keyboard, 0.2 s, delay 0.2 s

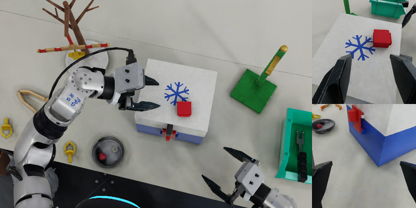R 145 857 129, -74 28 61, 64 1 77, 82. L -3 750 266, 87 49 4, 6 -1 -100, 47. Camera 946, 0 95 31, 100 0 0

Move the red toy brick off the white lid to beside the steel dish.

L> d6 f1 s3 x1
